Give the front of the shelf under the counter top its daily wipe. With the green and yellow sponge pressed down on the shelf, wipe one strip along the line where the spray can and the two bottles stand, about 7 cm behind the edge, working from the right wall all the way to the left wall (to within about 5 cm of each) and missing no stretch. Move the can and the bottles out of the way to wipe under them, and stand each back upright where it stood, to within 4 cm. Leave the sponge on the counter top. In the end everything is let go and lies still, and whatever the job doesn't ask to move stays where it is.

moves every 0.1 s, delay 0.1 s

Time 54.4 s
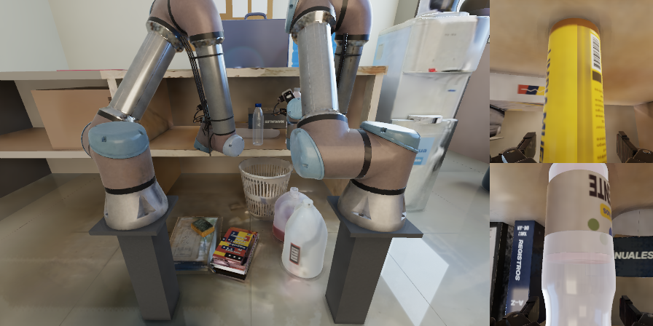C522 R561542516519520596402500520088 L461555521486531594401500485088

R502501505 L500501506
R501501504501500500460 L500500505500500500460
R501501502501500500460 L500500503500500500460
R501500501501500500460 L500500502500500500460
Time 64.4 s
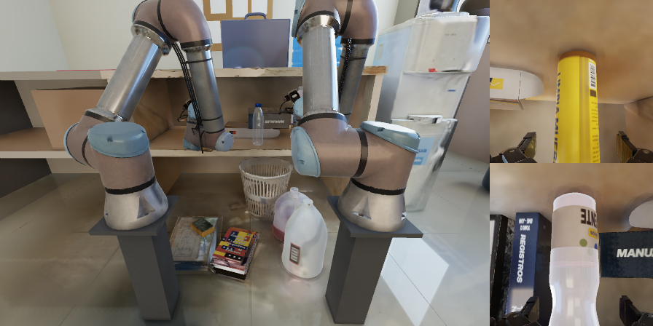C522 R569542526518519596402500519088 L442555530486531594401500485087

R486501479499495500500 L502504479
R485502479499495500500 L502504479
R485502480499495500500 L502504479
R484502480499495500500 L502505480499499500500
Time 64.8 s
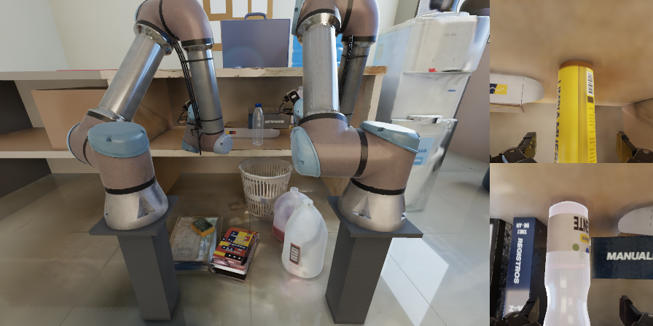C522 R566543521515520597401500515088 L443556525485532594401500484087

R483502481499495500500 L501507480
R483503481499494500500 L501508481498499500500
R482503481499494500500 L501509481
R482503482499494500500 L501511481498499500500
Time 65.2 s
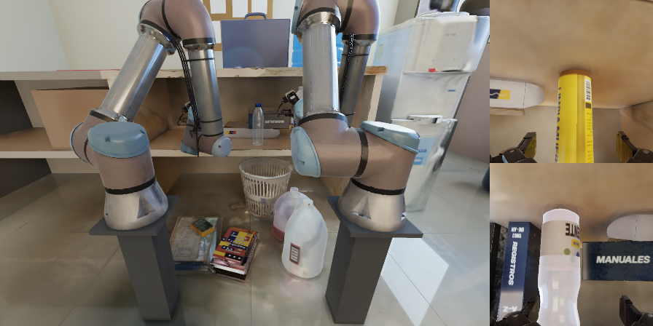C522 R563544517511521597401500512088 L444557521484532593401500484087

R482503482499494500500 L501511481498499499500
R482503482499494500500 L501511481498498499500
R483503482499494500500 L501511481
R482503482499494500500 L501511481
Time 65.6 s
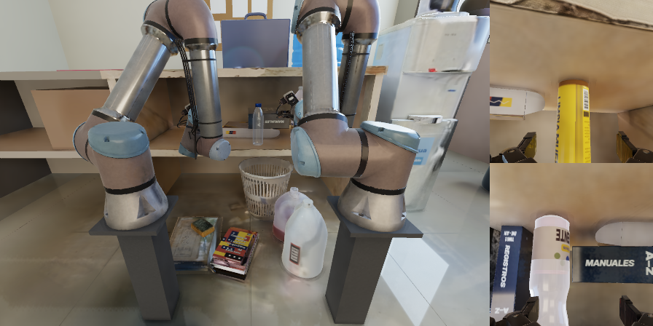C522 R558545512506522597400500506088 L444560516484534593402500482087

R481503483499493500500 L501511481498498500500
R481503484499493500500 L501511481
R480504484499493500500 L501511481
R480504484499493500500 L501512481498499500500
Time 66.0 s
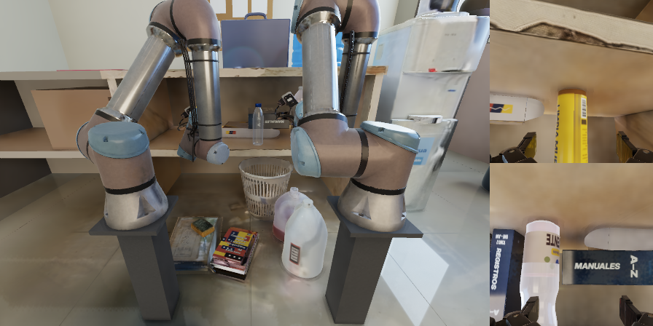C522 R554546508501523597400500501088 L445563512482535592402500481087

R480504484499493500500 L501512481498499500500
R479505484499493500500 L501512481498499500500
R480505485498493500500 L500511482498498500500
R479506486498492500500 L500511482
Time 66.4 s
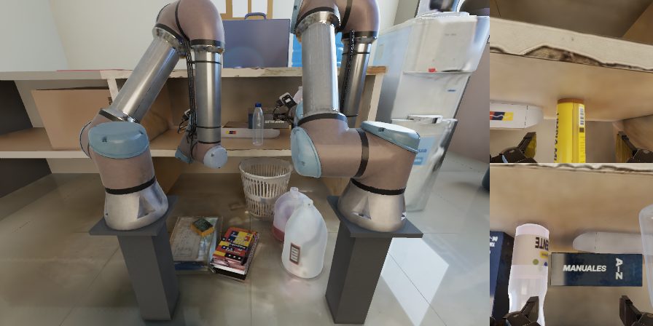C522 R549547504495524597400500495088 L445566508482537591402500480087

R479506488498492500500 L500511482498498500500
R478506489498491500500 L501511482
R477506489498491500500 L501511481497499500500
R477507489498491499500 L501511481
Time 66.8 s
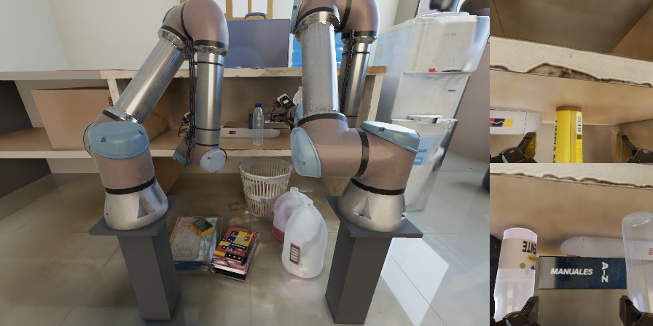C522 R544548501489525596401500488088 L445568503480538590402500479087

R476507489498491499500 L501512481497499499500
R477507490499491499500 L500512482
R477507491499491500500 L500511482498498500500
R478506493499491500500 L500510483
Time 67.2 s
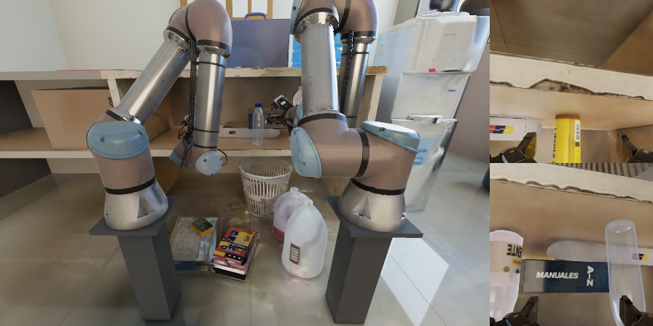C522 R539550499482527595402500481088 L446571499480540589402500478087

R479506494498492500500 L500510484
R481506495498492500500 L500509485498499500500
R482506496498493499500 L500508486
R484505497498493499500 L500507488
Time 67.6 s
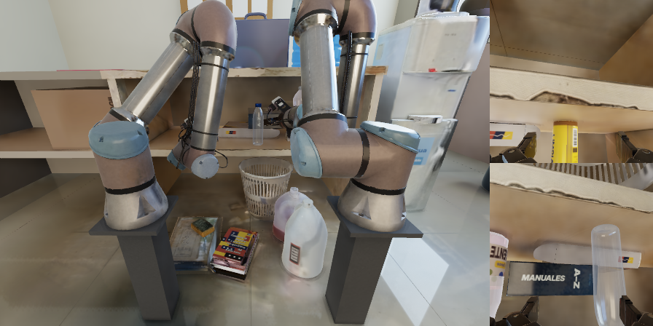C522 R534551498476528593403500475088 L446573496479541589403500477087

R486505497499494499500 L500507489
R487504498499494500500 L500506490499499500500
R488504498499495500500 L500506491
R489504498499496500500 L500505492
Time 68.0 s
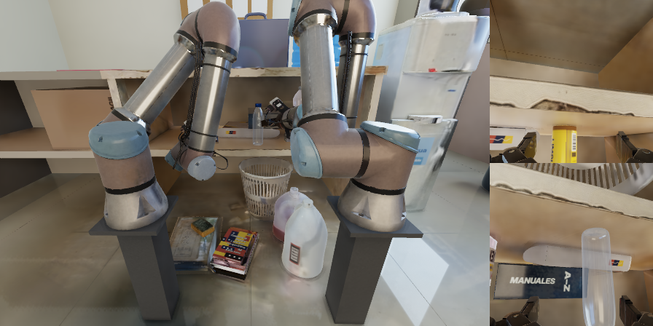C522 R530552497471529591405500470088 L446575493479542588403500477087

R491503498499497500500 L500504493
R492502499499497500500 L499503494
R493502499499497500500 L499503494
R493502499500497500500 L499503494499499500500
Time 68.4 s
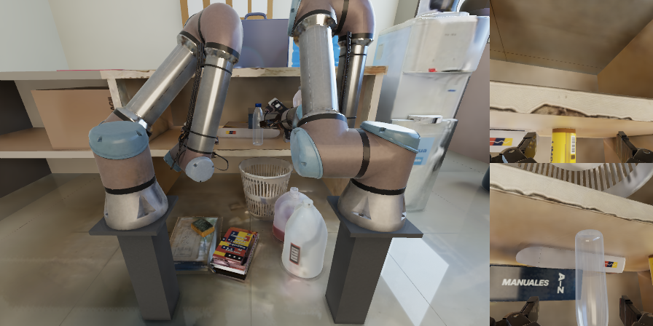C522 R528553497468530590406500467088 L446576491478542588403500476087

R494502500500497499500 L499503495
R494502500 L499503495
R494502500500497499500 L500502496
R495502500 L500501496
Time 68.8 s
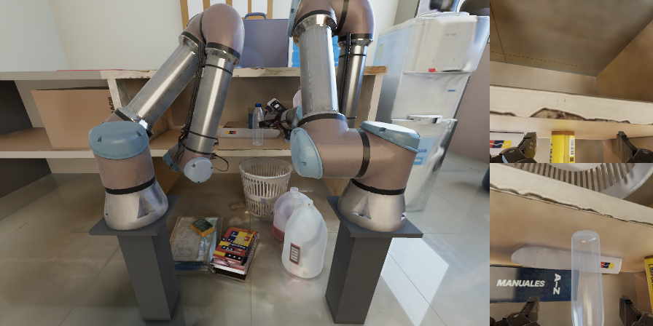C522 R526553496466530589407500464088 L446577490478543588403500475087

R495501499 L500501496
R495501499 L499501496
R495501499499498500500 L499502496
R495502499 L499502496
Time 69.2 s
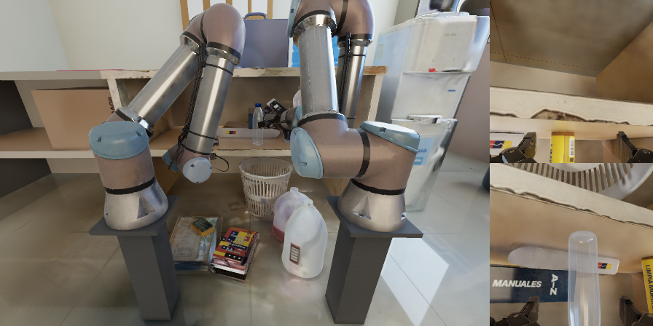C522 R525554496465530589407500463088 L447577489478543587403500475087

R496502500 L499502496
R496501500500498500500 L499502496
R496501500 L499502497499500500500
R496501500500498500500 L499502497
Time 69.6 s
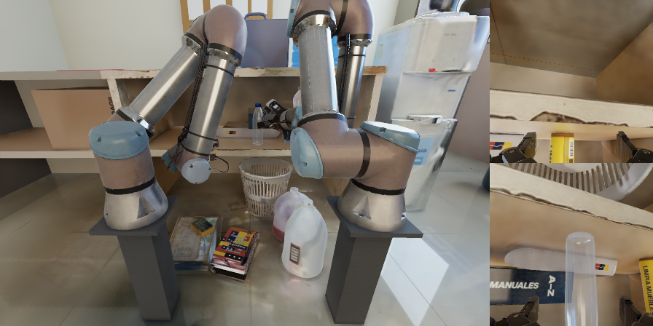C522 R524554496464531588408500462088 L447578488477543587403500475087

R496501500 L499501497
R497500500 L500501498
R498500500
hold
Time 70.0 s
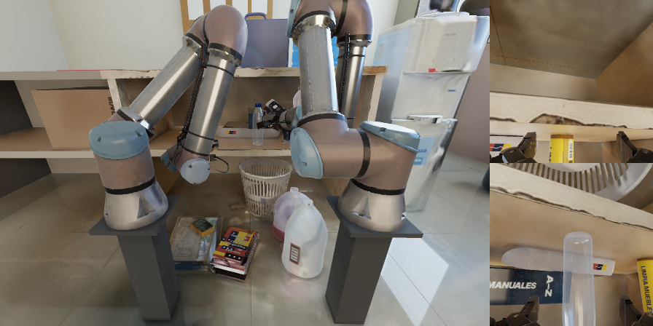C522 R524554496463531588408500461088 L447578488477544587403500475087

hold
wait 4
R497501505
R495502510
R492504515
